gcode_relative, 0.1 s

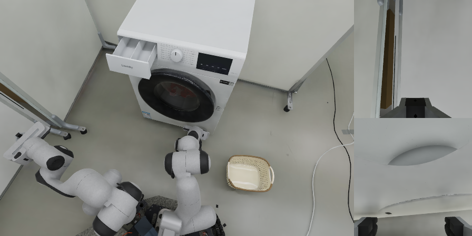R 612 -160 100, 55 -4 -83, -8 -100 0, 72. L 121 647 615, 25 96 -14, -97 25 0, 0. Camera 12 -168 1444, 44 12 -89, 27 -96 0

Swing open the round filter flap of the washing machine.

T1 G91 G1 X0.3 Y-2.1 Z-0.1 A0.0 B0.0 C0.0 S74.5
